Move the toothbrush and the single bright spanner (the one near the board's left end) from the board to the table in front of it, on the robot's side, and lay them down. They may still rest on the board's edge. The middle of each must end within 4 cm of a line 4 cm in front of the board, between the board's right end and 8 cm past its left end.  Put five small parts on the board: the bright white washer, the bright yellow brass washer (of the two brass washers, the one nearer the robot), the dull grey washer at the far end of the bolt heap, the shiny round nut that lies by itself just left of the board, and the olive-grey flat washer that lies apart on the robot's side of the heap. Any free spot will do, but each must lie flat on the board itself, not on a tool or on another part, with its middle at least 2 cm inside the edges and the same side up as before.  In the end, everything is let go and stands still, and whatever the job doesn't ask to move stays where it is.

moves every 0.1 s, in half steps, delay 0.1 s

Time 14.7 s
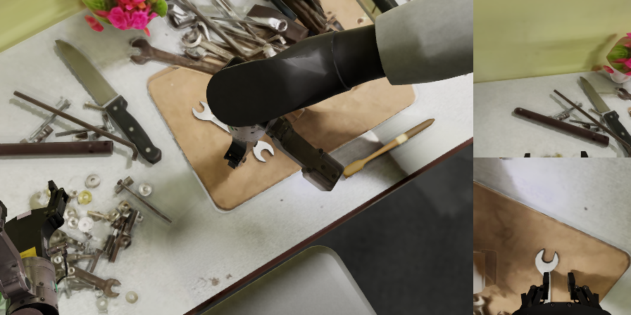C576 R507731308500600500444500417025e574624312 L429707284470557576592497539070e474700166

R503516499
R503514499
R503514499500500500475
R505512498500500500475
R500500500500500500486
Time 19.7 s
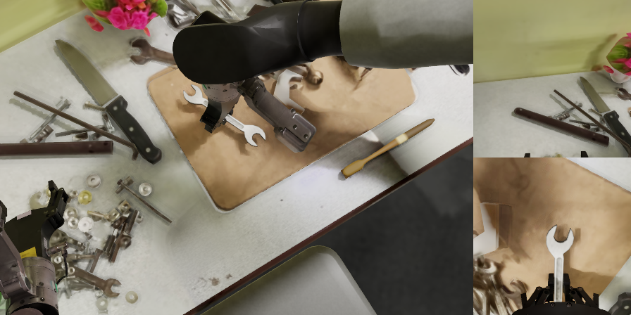C576 R498728322500600500443500418011e565623310 L429707284470557576592497539070e474700166

R500498500
hold
R514496480500484500490
R529494463500466500490
R536494451498460499490
R536496451497462501490
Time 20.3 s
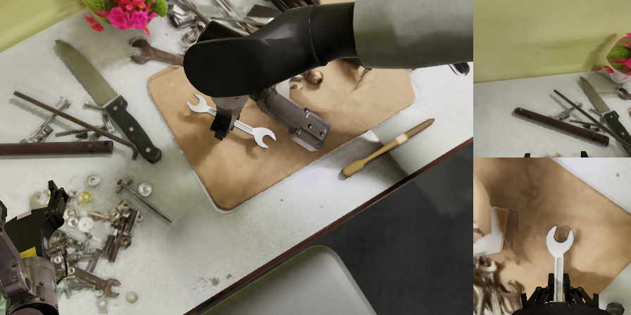C576 R502727318500600501456501410011e569621311 L429707284470557576592497539070e474700166

R536496451497462501490
R537496452498462499490e524476501
R534496450500460500490e517468497
R537496456502460501490
R538498454498462499490
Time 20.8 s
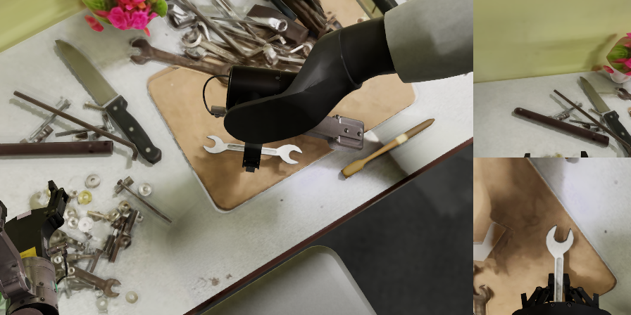C576 R510726306499600501491501400011e576618312 L429707284470557576592497539070e474700166

R541500453498462499490e517474497
R537498452500460500490e510468494
R540496455501460498490
R538500454498462499490
R538504454500462500490
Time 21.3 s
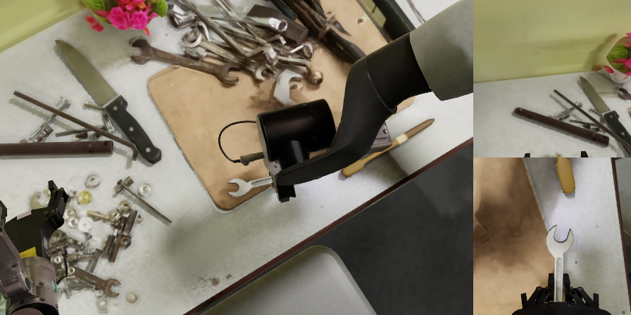C576 R520726295499600500527501404011e580613311 L429707284470557576592497539070e474700166

R533518461500462500490
R527530469498462499490
R517536484499478497490
R509534491499494497490
R501524498e504530506
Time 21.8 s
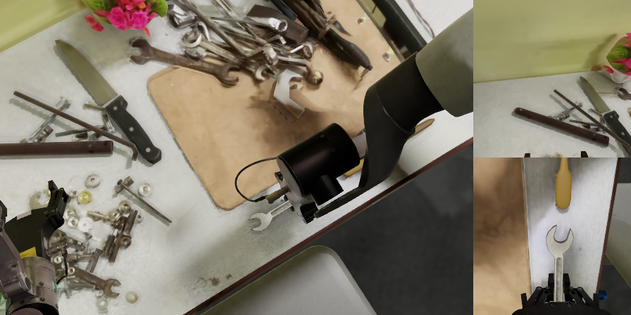C576 R526732287500600500552500415012e579613311 L429707284470557576592497539070e474700166

R500512500e510526507
R498504499499502502514
R499502502499500502511
R499500502502500501509
hold
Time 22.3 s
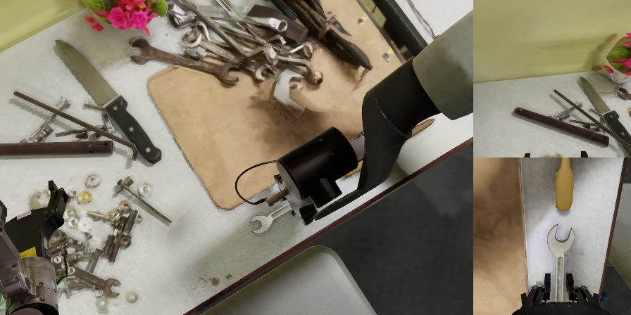C576 R526735288499600500552500415021e580617312 L429707284470557576592497539070e474700166

hold
hold
R499484497
R499470497
R496456503
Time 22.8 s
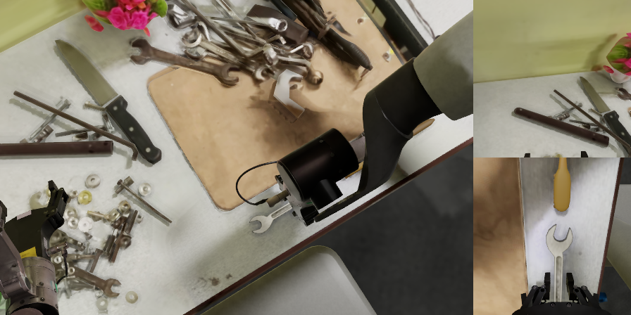C576 R526733287500600500552500415021e580616312 L429707284470557576592497539070e474700166

R498450504
R497466505
R496488503
R499498502
hold
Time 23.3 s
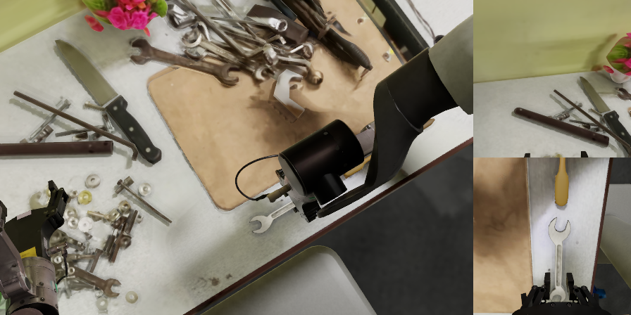C576 R526726287500600500552501415021e584611311 L429707284470557576592497539070e472699166

R522494520500510500500 L508508506488510501461
R544488537500520500500 L514516512474522503461
R557486546500526500500 L513512515473524505473
R557486546500528500500 L509508513478520505492
R551488541500524500500 L501510507479518507500
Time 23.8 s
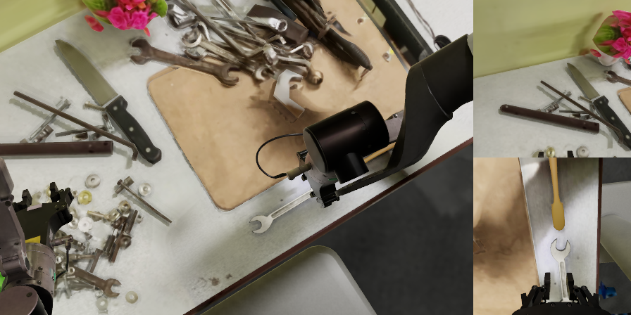C576 R534724294499600500540501408021e594611310 L433710286480568570597501526032e459695169

R550486543500524500500 L501510507479518505500
R553486546500526500500e582514483 L503510508479518505500
R549486545500524500500e579520481 L500508509481516506500
R548488539499524502500 L502508510479516505500e428426533
R550486547501526503500 L504510511478518505500e430418541
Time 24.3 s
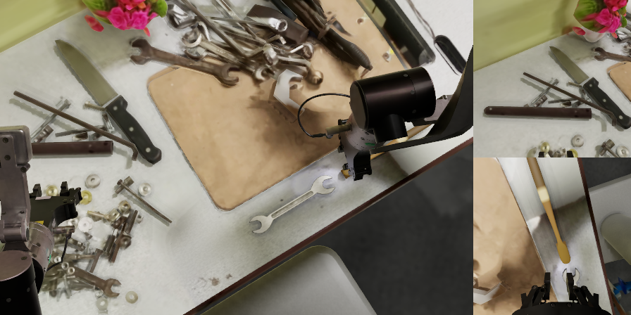C576 R547721304500600500520500402021e612612306 L436714288489580559599507509032e437679173

R551488545502524501500 L496506512481516506500
R550486547500524500500 L501506512481516506500
R552486548500526500500e563532467 L508508511478518505500e456420552
R550486547502526501500e561540468 L501504512482518505500
R547490541499526502500 L498504513481518506500
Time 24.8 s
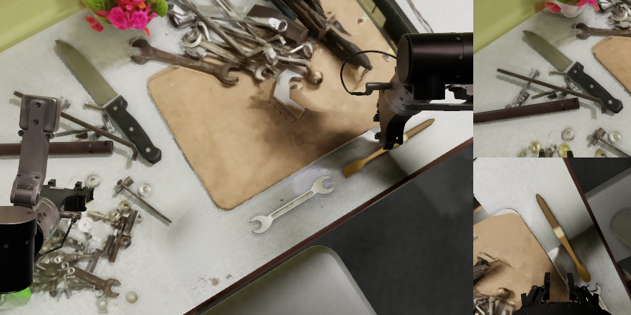C576 R560718315500600500500500400021e627616299 L439717290496590544599509491032e424661185

R549488545500526500500 L505510512478520505500e478414567
R541488538502520501500 L503504513482516505500
R536490531502516501500e532528476 L496502513483514507500
R533492528500516500500e526528479 L506508510480516504500
R527496522499516502500 L503504513482516505500
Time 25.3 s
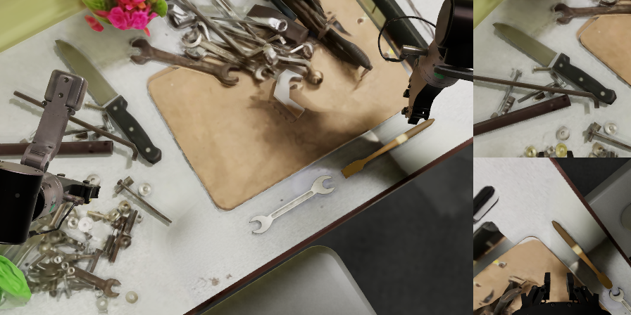C576 R571715324500600500482500402021e636621293 L442720292500596528596507474032e421645198

R518496518500510500500 L497500510489508504500
R508498511 L501504507487512505500
R503498504 L507510508481516502500e519446561
L507508512483516503500e526442564
L495500511491508505500
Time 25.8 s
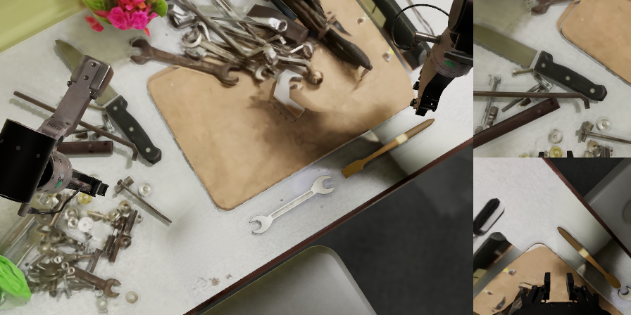C576 R573715326500600500476500403021e637622292 L445722294502599513592503461032e424634212

L496502507491508505500
L501506507487512503500
L506506510485514504500e539452557
L504506511487512505500e543452557
L496500509493508505500
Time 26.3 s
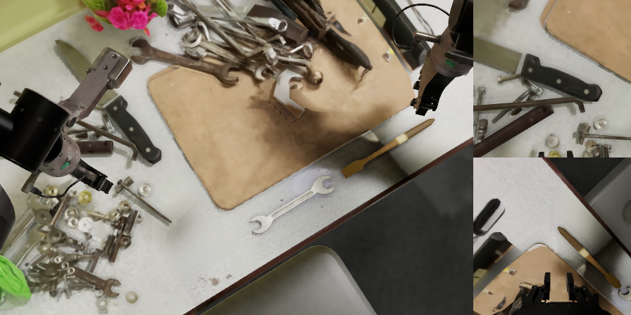C576 R574714326500600500476500403021e637622292 L446724295502600502587499451032e430626223

L494498504
L495498502
L497498501
hold
L497516501
L498530499
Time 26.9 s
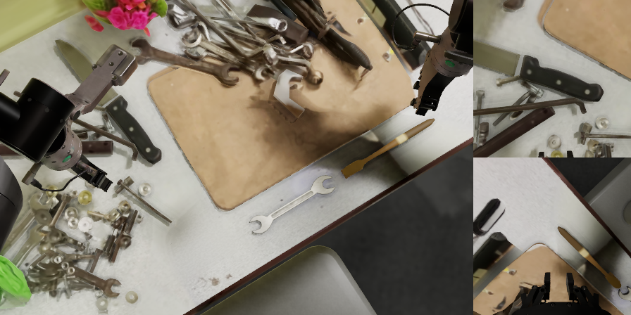C576 R574714326500600500476500403021e637622292 L446725296500600500586500449032e433623227

L499530497
L501524498
L500522500e512494512
L500522500e512490512
L493512501
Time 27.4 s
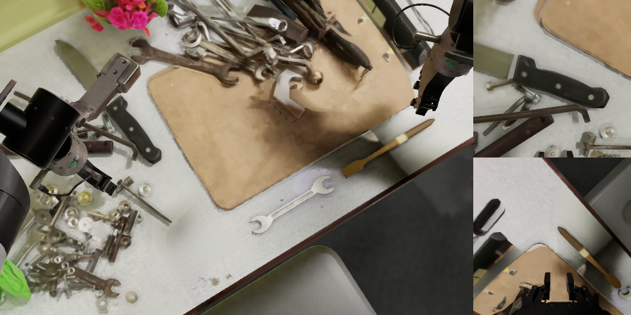C576 R574714326500600500476500403021e637622292 L446731295501600500586499450032e434626228

L495510502
L499514502
L500514500
L501512498
L498510499
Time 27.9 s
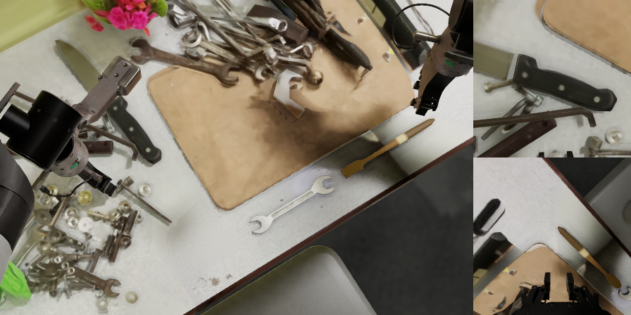C576 R574714326500600500476500403021e637622292 L445734295500600500586500449032e435626229

L500506500
L501506498
L501506498
L501506498
L501506498
L502506496
L502506496
L502506496
L502506496
L502506496
L502506496
L502506496
L502506496
L502506496500500500477
L502506496500500500477
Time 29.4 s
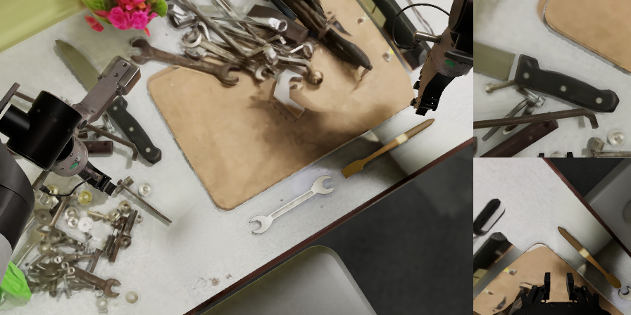C576 R574714326500600500476500403022e637622292 L445734296500600500586500450027e435626229

L500504496500500500485
L501502498498500499492
L501502498498500499492
L500502500500500500492
L501490498
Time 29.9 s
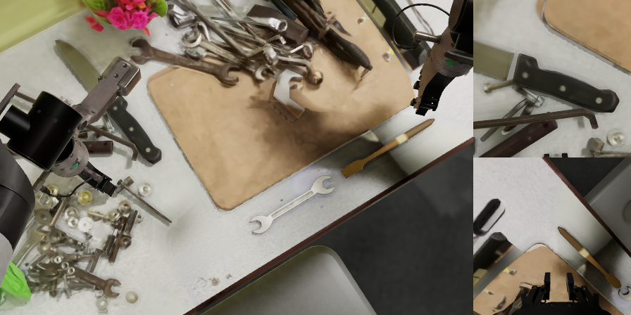C576 R574714326500600500476500403022e637622292 L445734296500600500586500450017e435626229

L501478498
L500454500
L499438502
L500458504
L501484503
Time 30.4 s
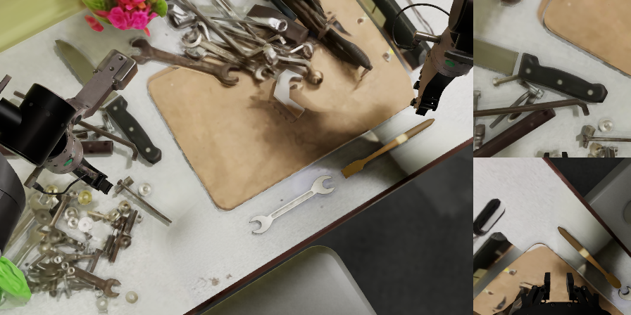C576 R574714326500600500476500403022e637622292 L445726295500600500586500450017e434622228

hold
hold
hold
L527492513500502500490
L551486528500506500490
L548488526500506500490
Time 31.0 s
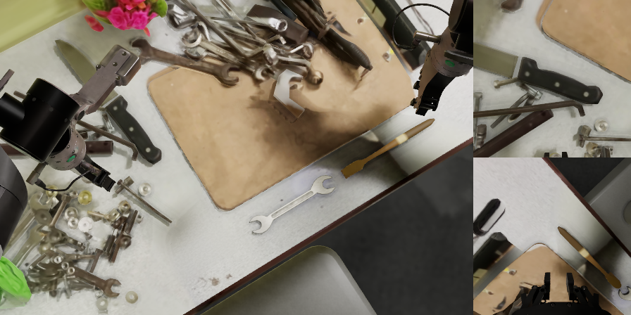C576 R574714326500600500476500403022e637622292 L448725297500600500586500449017e435621229

L544496524500506500490
L552498530500506500490e539490537
L568500534500508500490e549490545
L535498524501506503490
L538498523502506501490
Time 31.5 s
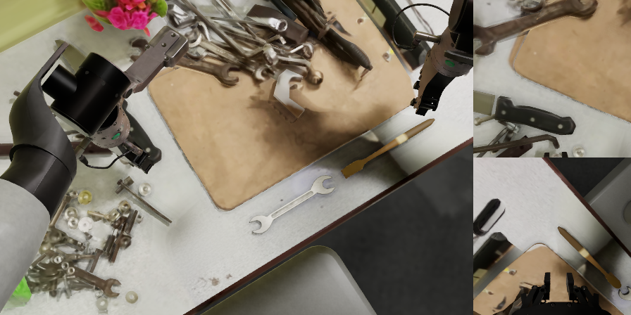C576 R574714326500600500476500403022e637622292 L462723303500600500583499444017e444620237

L550500529502506501490
L571502533500508500490
L546504520
L545502522500504500490
L553502528500506500490e548506528
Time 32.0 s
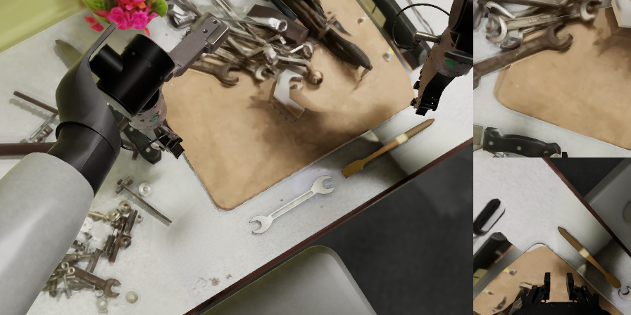C576 R574714326500600500476500403022e637622292 L474723310499600500580501440017e452621243

L569502532498508499490e559508534
L564506534500508500490
L564510534500506500490
L545510522
L529524514500504500490
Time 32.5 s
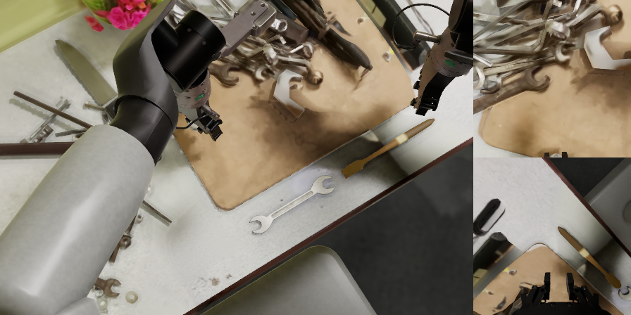C576 R574714326500600500476500403022e637622292 L489724317500600500576500436017e465625250

L522540511500506500490
L524546501
L521540495498498495490
L505524498
L503514499
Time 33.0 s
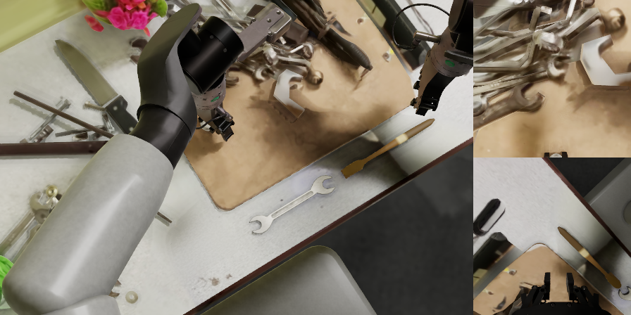C576 R574714326500600500476500403022e637622292 L492731319499600500574501433017e467637251

L503508499499500497514
L501504498499500497514
L497502501500500500510
hold
hold
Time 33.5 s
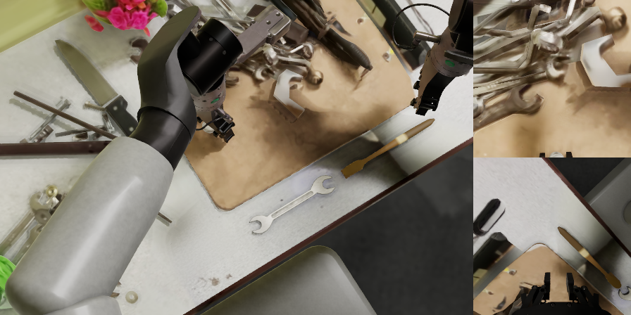C576 R574714326500600500476500403022e637622292 L493733319500600500574500433029e466639250

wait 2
L500486500
L501472498
L500456500
L501448503
L501466503
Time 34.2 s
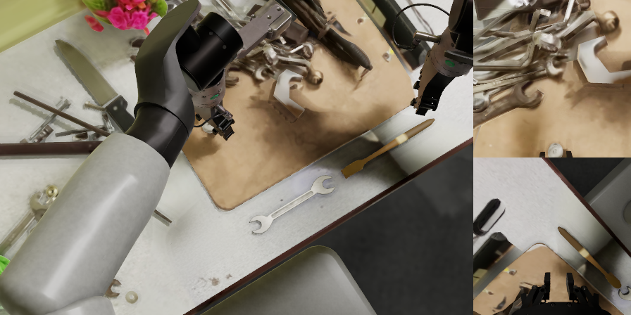C576 R574714326500600500476500403022e637622292 L493727319500600500574500433029e465636250

L499486502
hold
hold
hold
L479498479500504500500
L459500457500508500500
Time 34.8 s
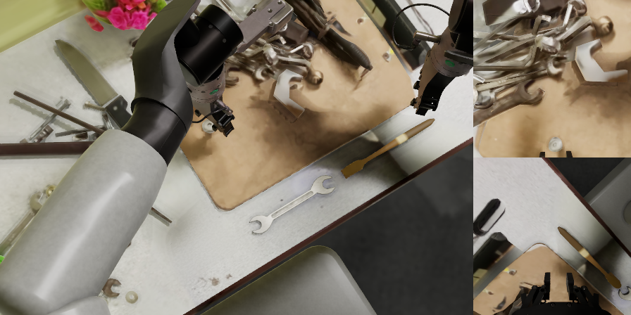C576 R574714326500600500476500403022e637622292 L492724318500600500574500433029e463633249

L463500466500506500500
L469498464500508500500
L460498455500512500500
L445500448500512500500
L447500449500510500500e452462463
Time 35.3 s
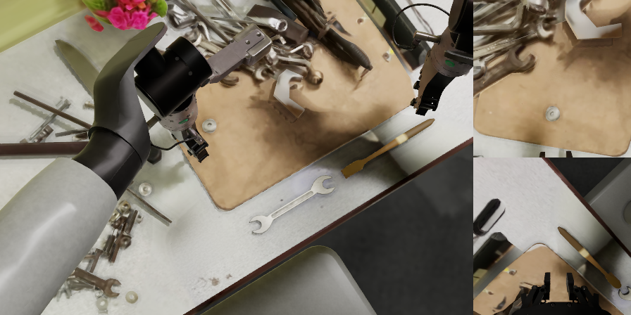C576 R574714326500600500476500403022e637622292 L482724308500600500568500427029e450630243

L456500454500510500500e462460468
L458496463501508503500
L469498471500506500500
L476500477
L480500481500504500500
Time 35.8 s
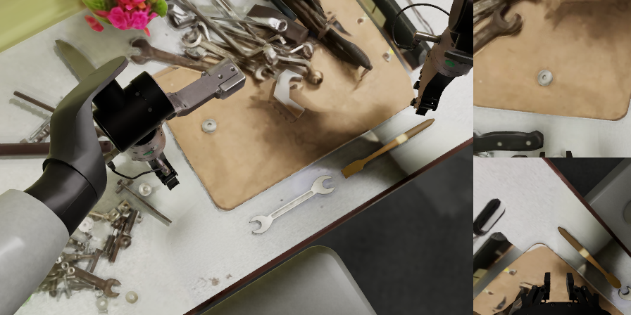C576 R574714326500600500476500403022e637622292 L473724298500600500563500423029e441623235

L483500485e497474492
L487500487500504500500e502470496
L485498490
L489498490
L489500490500502500500
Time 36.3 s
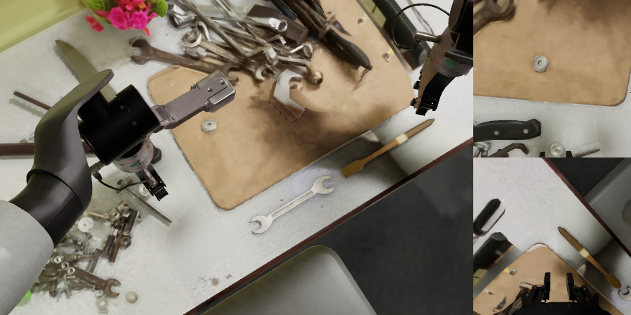C576 R574714326500600500476500403022e637622292 L469724295500600500561500421029e440619233

L489500490
L495500493
Le504488502
Le505490503
hold
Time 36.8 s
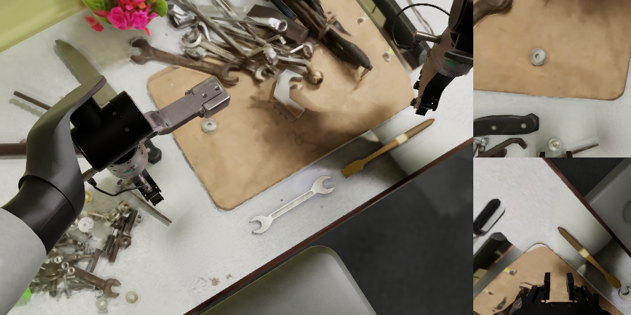C576 R574714326500600500476500403022e637622292 L468724293501600500561499421029e439618232

hold
hold
L498518499
L499534497
L500544496
L501540498
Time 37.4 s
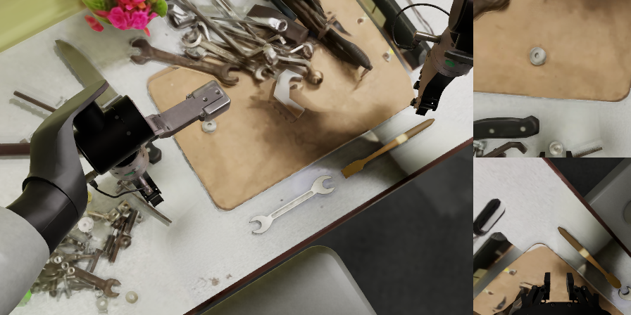C576 R574714326500600500476500403022e637622292 L467728293500600500560500420029e439619233

L501532498
L501524498
L500516500
L499512502
L497508501500502500480
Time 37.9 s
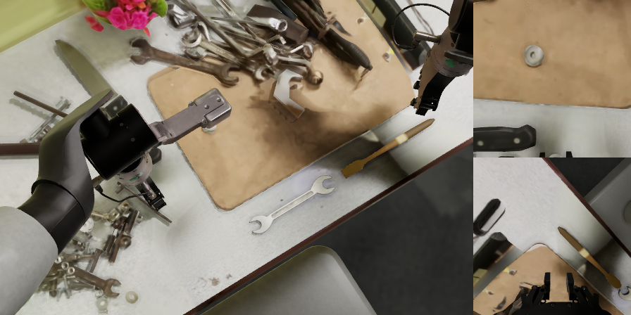C576 R574714326500600500476500403022e637622292 L468734293500600500560500420029e440623234

L498504499500502500480
L501504498500500500487
L501504498500500500489
L502504496500500500489
L502504496498500499489
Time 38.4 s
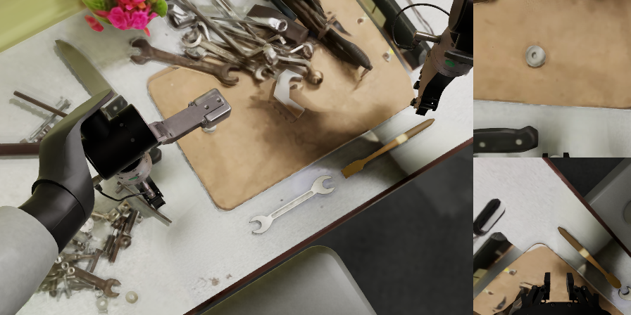C576 R574714326500600500476500403022e637622292 L467734293500600501560501420021e440623234

L502490496
L502478496
L498456499
L499440502
L500458504
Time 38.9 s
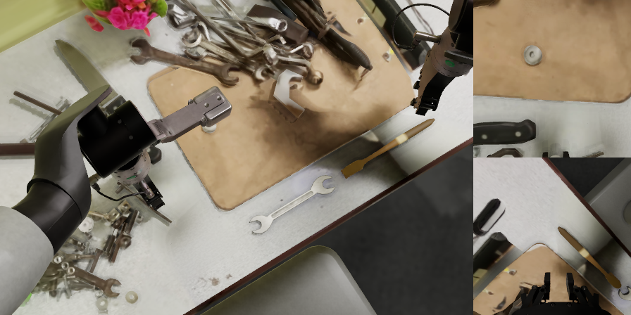C576 R574714326500600500476500403022e637622292 L468729292500600499559499420021e439620233

L501486503
L501500498
hold
L525494512
L549486527
L567490536
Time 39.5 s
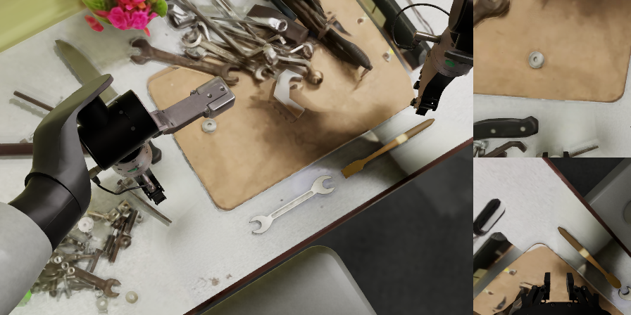C576 R574714326500600500476500403022e637622292 L470724294500600500560500420021e441618234

L567498536
L562500533
L562500533
L565502535
L559502529500502500490e549506531
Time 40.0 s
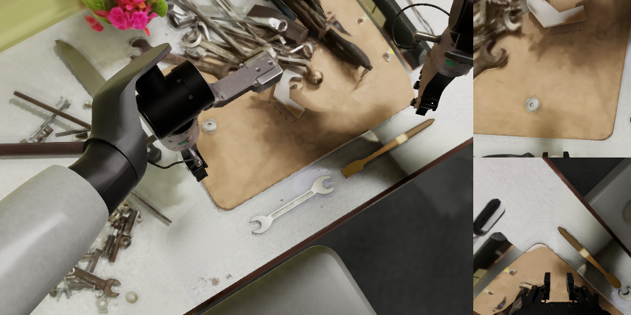C576 R574714326500600500476500403022e637622292 L486723303500600500560500420021e451620242

L555508529e552510530
L555512534
L543528521
L526542511
L509542504
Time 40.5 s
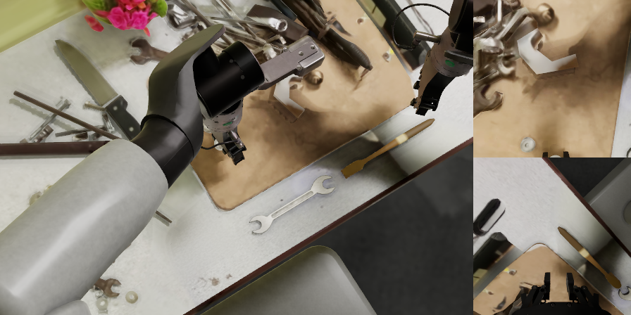C576 R574714326500600500476500403022e637622292 L499727310500600500559500419021e463624249

L504534502
L500522500
L500514500
L500506500500500500514
L500504500500500500510
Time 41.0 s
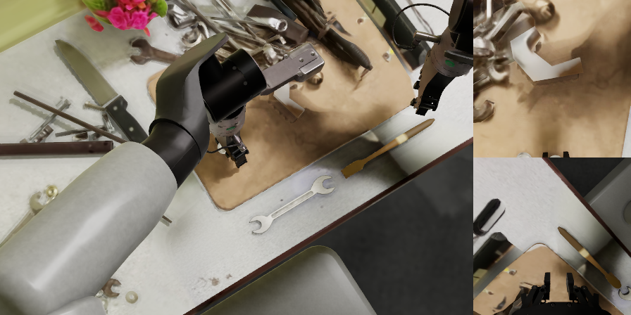C576 R574714326500600500476500403022e637622292 L499732310500600500559500419022e465629250

L500502500500500500507
hold
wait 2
L500486500
L500472500
L499456502
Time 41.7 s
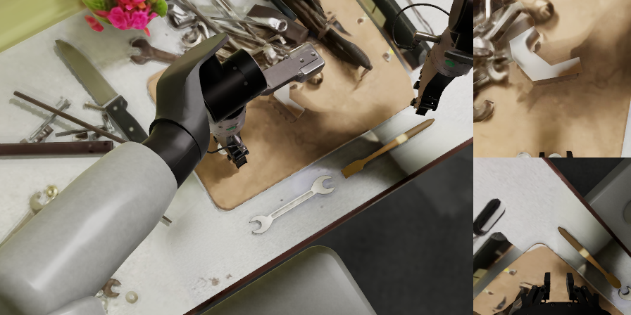C576 R574714326500600500476500403022e637622292 L499731310500600500559500419030e464628250

L499448502
L499466502
L500486500e491500496
Le492506498
L504500497
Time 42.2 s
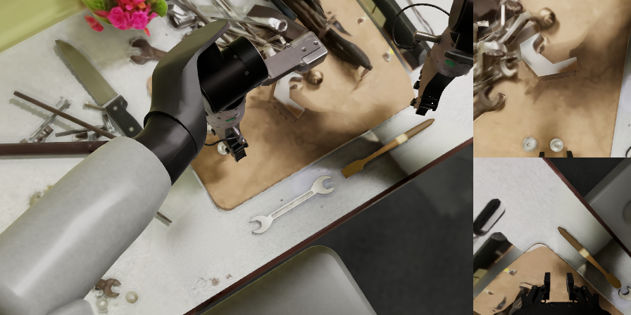C576 R574714326500600500476500403022e637622292 L499724310499600500559501419030e463624249

hold
hold
L474500489
L445500480
L450498484
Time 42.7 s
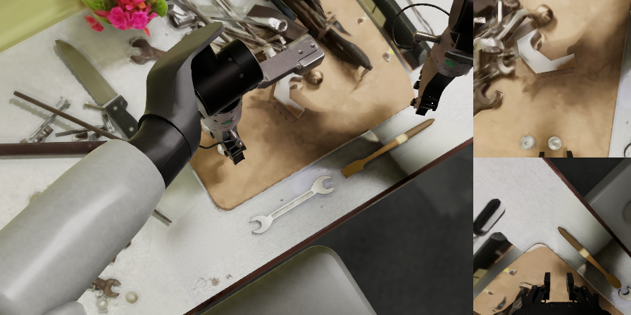C576 R574714326500600500476500403022e637622292 L497724309500600500558500419030e461624248

L450498484
L442498478
L425498476500500500500
L427498475
L428498473
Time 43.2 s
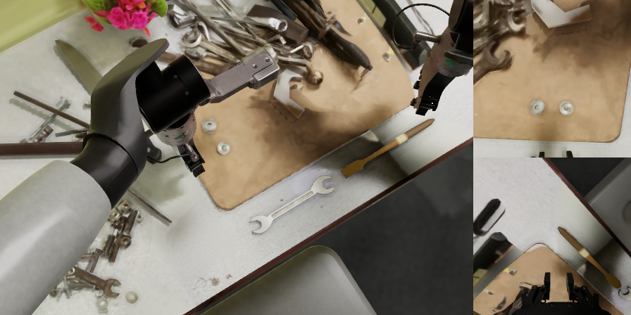C576 R574714326500600500476500403022e637622292 L482724304500600500558500419030e451620242

L428498473
L456498485
L454498484500502500500
L444498479
L426496474
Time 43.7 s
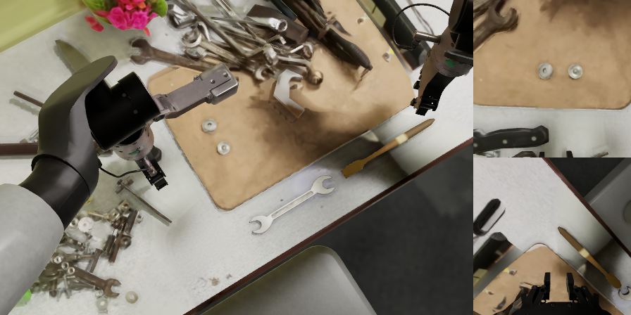C576 R574714326500600500476500403022e637622292 L467725299501600500557500418030e443618236

L457496483
L461498485e473508473
L455498482e470510470
L454502480
L465502485
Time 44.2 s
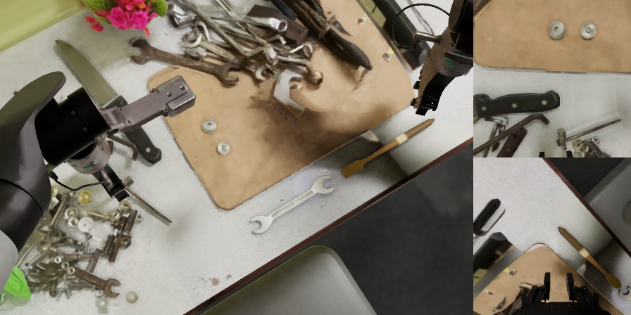C576 R574714326500600500476500403022e637622292 L454724294500600500557500418030e436617229

L470498488
L473496491
L479498494e484510483
L483498494e484514483
L487500494
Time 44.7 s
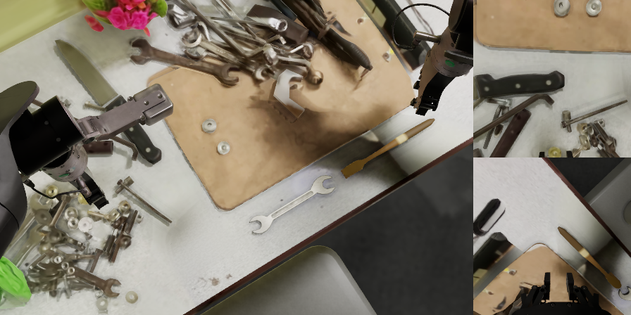C576 R574714326500600500476500403022e637622292 L447724292500600500557500418030e433618225

L487500494
L487500496
L485500495
L490498497
L494498499
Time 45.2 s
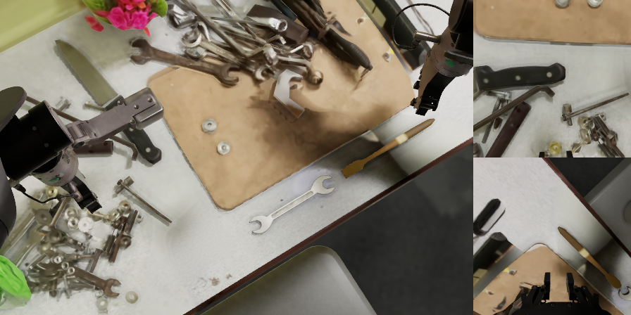C576 R574714326500600500476500403022e637622292 L445725290500600500557499418030e431619223

L497496501
L497498501
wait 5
L498516499
L496532498502496501500
L500542496
L503540495
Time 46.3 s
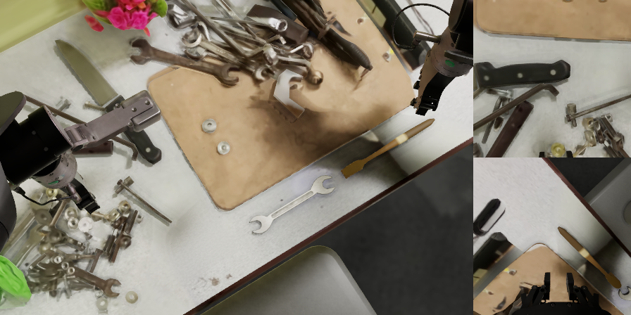C576 R574714326500600500476500403022e637622292 L443728290499600501558501419030e431621223

L504530497
L504524500
L501514498e496522498
L498510495e494518495
L500512491
